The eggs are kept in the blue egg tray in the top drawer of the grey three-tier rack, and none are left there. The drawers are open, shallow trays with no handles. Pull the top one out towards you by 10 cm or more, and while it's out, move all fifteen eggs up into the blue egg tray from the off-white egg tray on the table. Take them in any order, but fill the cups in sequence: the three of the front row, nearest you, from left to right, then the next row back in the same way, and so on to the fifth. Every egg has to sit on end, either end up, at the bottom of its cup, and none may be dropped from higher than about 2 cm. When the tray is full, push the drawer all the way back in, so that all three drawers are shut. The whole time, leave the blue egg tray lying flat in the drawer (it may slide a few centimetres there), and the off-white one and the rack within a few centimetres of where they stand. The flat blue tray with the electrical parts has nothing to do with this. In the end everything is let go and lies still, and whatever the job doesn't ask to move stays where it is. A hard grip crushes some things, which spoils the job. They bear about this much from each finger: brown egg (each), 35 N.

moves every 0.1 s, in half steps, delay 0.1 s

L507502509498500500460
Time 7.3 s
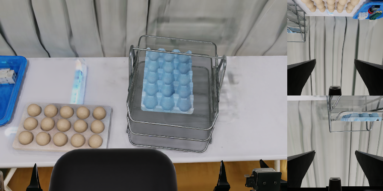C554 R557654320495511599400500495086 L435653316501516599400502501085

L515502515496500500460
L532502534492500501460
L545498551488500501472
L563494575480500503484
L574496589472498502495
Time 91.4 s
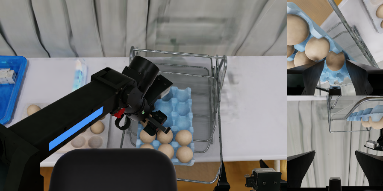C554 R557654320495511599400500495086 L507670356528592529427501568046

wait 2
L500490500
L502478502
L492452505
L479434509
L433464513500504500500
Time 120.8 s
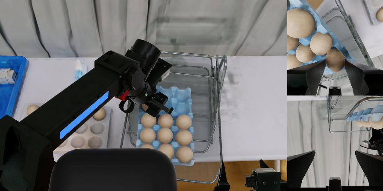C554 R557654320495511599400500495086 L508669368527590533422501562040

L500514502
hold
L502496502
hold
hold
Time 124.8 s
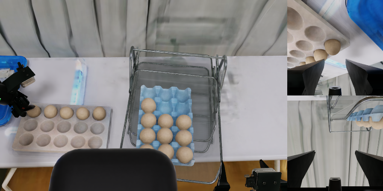C554 R557654320495511599400500495086 L415696387539585535434500575046

L504508494
L504506494
hold
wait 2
L502512500500500500508
L502526500500500500508
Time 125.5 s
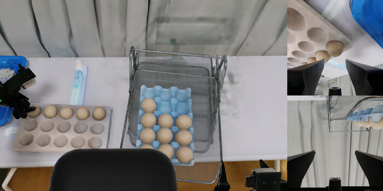C554 R557654320495511599400500495086 L416698386541585533435502576049

L502536500500500500505
L502540500
L502530502
L502518502
L500508502
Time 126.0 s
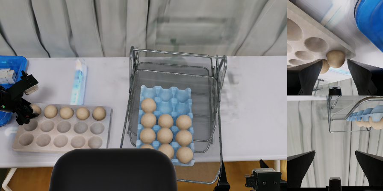C554 R557654320495511599400500495086 L416705385541585533435502576054

L500506502
L500504500
hold
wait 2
L502502500500500500494
L502502500500500500494
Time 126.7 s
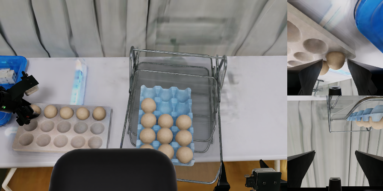C554 R557654320495511599400500495086 L416705386541585533435502576052

L502502500500500500488
L500500500500500500488
L500500500500500500488
L500500500498500500488
L500500500498500500494
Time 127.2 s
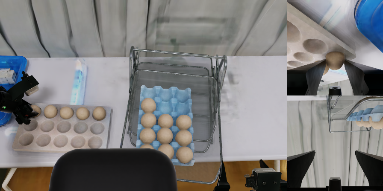C554 R557654320495511599400500495086 L416705386541585533435502576039

L500500500500500500494
L500488502500500500494
L500478504500500500504
L502446504
L506418504
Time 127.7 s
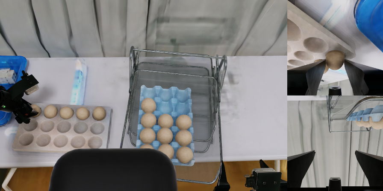C554 R557654320495511599400500495086 L416703386541585532435503576039

L544400499
L581398492
L609414486
L618426482
L615432484
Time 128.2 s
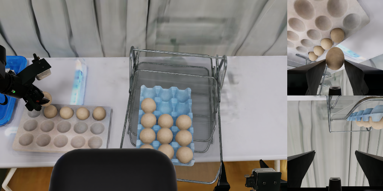C554 R557654320495511599400500495086 L436682383542585531437503577039

L611432488502494502500
L613430490502494502500
L613432490502494502500
L613434488500494502500
L613430488502494500500
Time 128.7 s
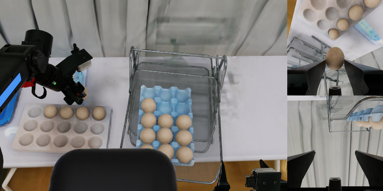C554 R557654320495511599400500495086 L465668379541586531436503577039

L615432488502494500500
L615434488502492500500
L617444486502492502500
L620458482500494502500
L618478476500494502500
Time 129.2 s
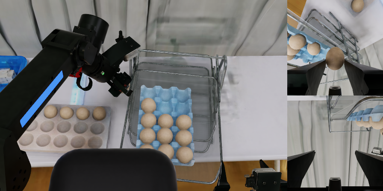C554 R557654320495511599400500495086 L496654375541585532436502577039

L618492474500494502500
L596512477502494502500
L574526479502492502500
L541524493504492500500
L522518502506494500500
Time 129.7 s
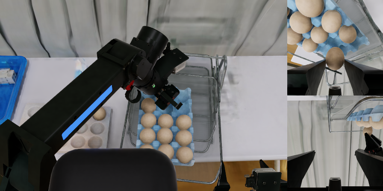C554 R557654320495511599400500495086 L519658366540587530436503576039

L505504510506494500500
L499492514506496498500
L499490512506496498500
L499490510506498498500
L499490510
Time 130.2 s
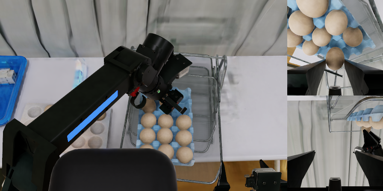C554 R557654320495511599400500495086 L520661366539587531434502575039

L499486510
L497488508
L500490506
L500494504
hold
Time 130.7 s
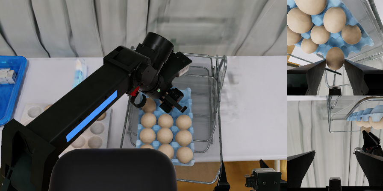C554 R557654320495511599400500495086 L520659367539586533434501575039

hold
L500516500
L498534500
L498546498
L500546500
L502530502
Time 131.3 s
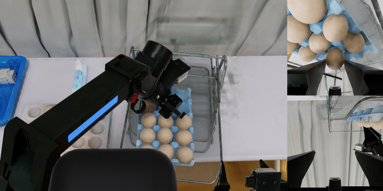C554 R557654320495511599400500495086 L520667367539586533434501575039

L502518504
L500510500
L498506500
L498504500
hold
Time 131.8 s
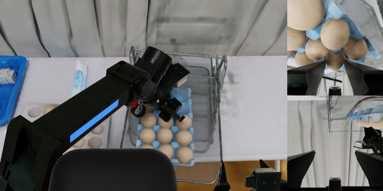C554 R557654320495511599400500495086 L520669367539586534434501575039

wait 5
L500502498498500500514
L500502498498500500506
hold
hold
hold
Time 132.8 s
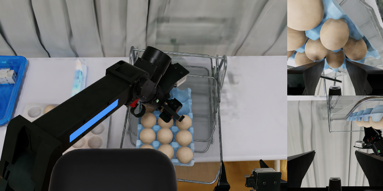C554 R557654320495511599400500495086 L520669367539586533434501575045

hold
hold
L502490500
L504476502
L484456505
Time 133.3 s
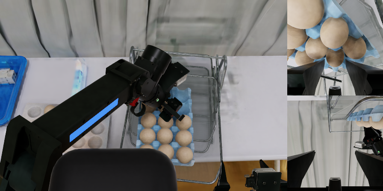C554 R557654320495511599400500495086 L520666368539585534434501575045

L463444507500502500500
L415468514502506498500
L376494520506510494500
L360524526506512494500
L366538527509514493500
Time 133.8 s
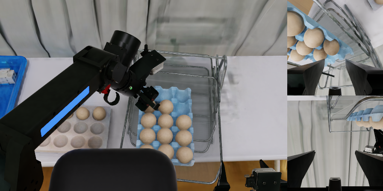C554 R557654320495511599400500495086 L498663371542584533435503576045

L378544524511518491500
L382544524511520489500
L384550526511520489500
L384558524511520489500
L386568520509520491500
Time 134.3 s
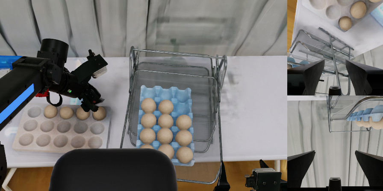C554 R557654320495511599400500495086 L466675378553578533444504583045

L386568520509520491500
L388566520509520491500
L388566518507518490500
L405558511505514492500
L423550507502512494500
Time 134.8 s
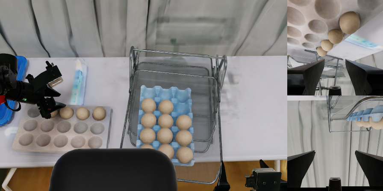C554 R557654320495511599400500495086 L436692385560573532452502588045

L456532503502510494500
L474522498500508496500
L494508498500506496500
L504502494
L508500495
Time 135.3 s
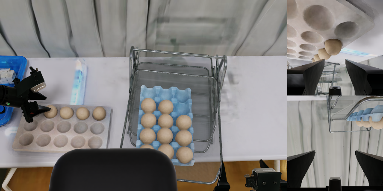C554 R557654320495511599400500495086 L429697386562572531456500590045

L506502494
L506502494
L506502494
L504502494
L504502496
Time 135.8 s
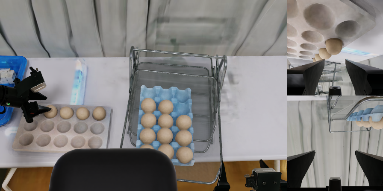C554 R557654320495511599400500495086 L429697386563571530456501590045

hold
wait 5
L500514500498500500509
L500526500500500500509
L500534502500500500505
L498532504
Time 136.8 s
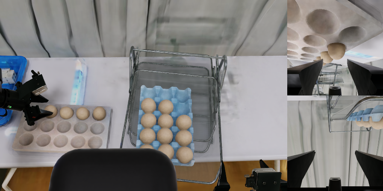C554 R557654320495511599400500495086 L430701385564571528456503590053

L498524504
L500514504
L500506504
L498502504
L498500504
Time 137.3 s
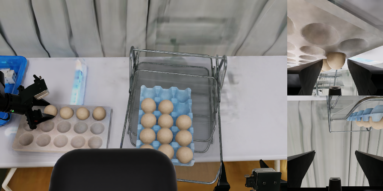C554 R557654320495511599400500495086 L430705385564571529457503590053

hold
L498498504
L498498504
L498498504
L498498504
hold
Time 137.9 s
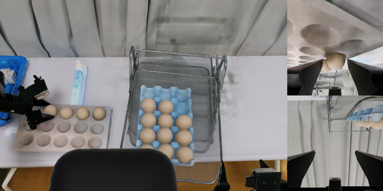C554 R557654320495511599400500495086 L430705385564571529457502590053

hold
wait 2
L500500500500500500494
L500498500500500500494
L500498500500500500488
L500500500500500500488
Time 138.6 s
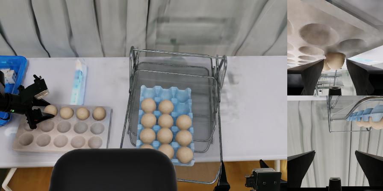C554 R557654320495511599400500495086 L430705386564571529457502590044

L500500500500500500488
L500500500500500500488
L500500500500500500494
L500500500500500500494
L500488502500500500494
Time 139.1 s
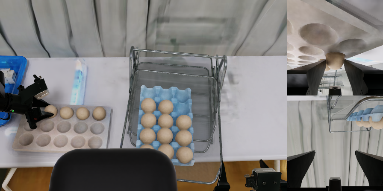C554 R557654320495511599400500495086 L430705386564571529457502590038

L500476504500500500504
L504448502
L508422501
L543402493502502502500
L577400485500504502500
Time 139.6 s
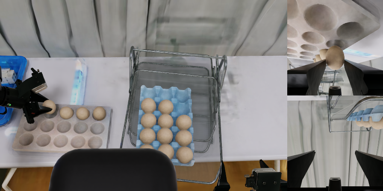C554 R557654320495511599400500495086 L431693386564571530457501590038

L608412477498506500500
L616426472498506500500
L616432476498506502500
L612432482500506502500
L616434480500506502500
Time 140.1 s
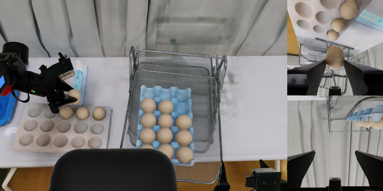C554 R557654320495511599400500495086 L459674380566571524465502594038

L616436480500506502500
L616438482500506502500
L616436482500506502500
L618438482500506500500
L620442482500506500500
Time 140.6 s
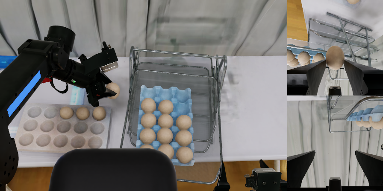C554 R557654320495511599400500495086 L489659375568571518473502596038

L624452482498504502500
L624466480498504504500
L624488478496504504500
L624502476498504502500
L600526477
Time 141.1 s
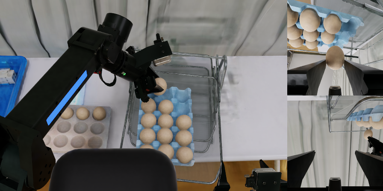C554 R557654320495511599400500495086 L520652370569571513480502598038

L577538481
L546530495502496500500
L526524504
L510512507
L504504506
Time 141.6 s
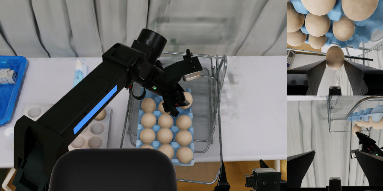C554 R557654320495511599400500495086 L531659366568572511480503598038

L502500506
L502498506
L502496506
L502496506
L502496504
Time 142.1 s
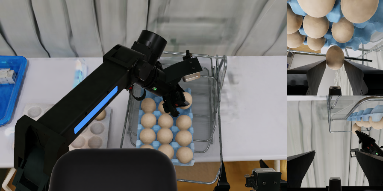C554 R557654320495511599400500495086 L531659367568572512480502598038

L500496502
hold
hold
L500514500
L500530500
L500540502
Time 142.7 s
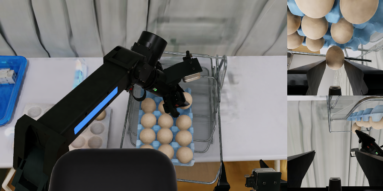C554 R557654320495511599400500495086 L532662366568572513479502598038

L500538502
L500524504
L500514504
L500506502
hold
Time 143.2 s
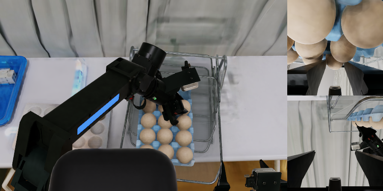C554 R557654320495511599400500495086 L532669366568572513479502598038

hold
hold
L500498500500502500514
L500498498500502500507
hold
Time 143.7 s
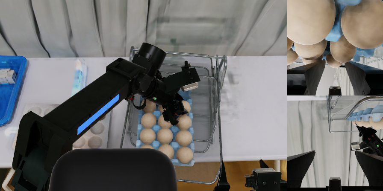C554 R557654320495511599400500495086 L532668367568572513479502598047

hold
hold
hold
hold
L500488502
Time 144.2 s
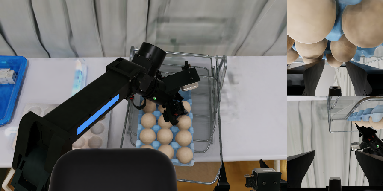C554 R557654320495511599400500495086 L532668366568572513479502598045

L502476504
L485454507500496500500
L465446508498494502500
L415464516496484504500
L374482523496476506500
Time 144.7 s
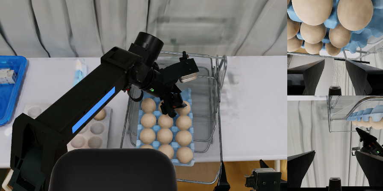C554 R557654320495511599400500495086 L525659368567573515476503597045

L354512530498470506500
L356528530498466506500
L365538533499464508500
L367542535499460508500
L369554535497458508500
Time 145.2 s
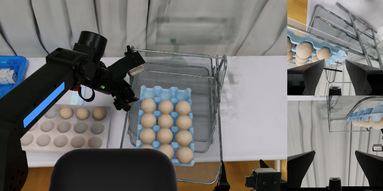C554 R557654320495511599400500495086 L491665374557577528451505587045

L369560533497458508500
L375568533497458510500
L379574534499458510500
L384580532499460508500
L384590530497464508500
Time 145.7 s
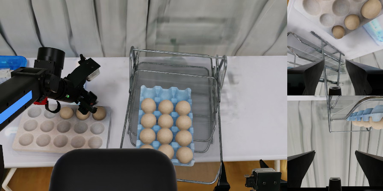C554 R557654320495511599400500495086 L461682380541581542425503566045

L398580525498470506500
L414568522500478506500
L443546516500486504500
L463530511500490504500
L481514509
